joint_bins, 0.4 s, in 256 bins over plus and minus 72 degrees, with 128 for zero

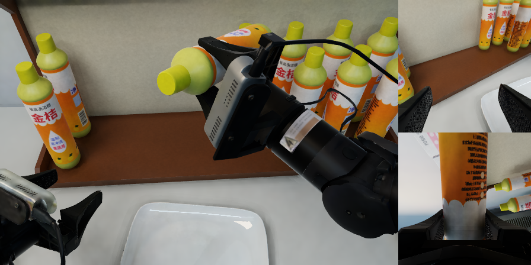R joints 41 91 -50 0 -46 -73, 354 28 317, 73 67 14, -11 31 -94, 46. L joints 13 71 -11 57 -51 -32, 287 215 161, 84 -46 -30, -48 -88 0, 77. Camera 22 32 550, 69 0 -72, -1 -100 -1

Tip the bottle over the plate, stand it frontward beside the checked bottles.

138 142 117 195 117 157 4 127 135 127 114 128 138 200
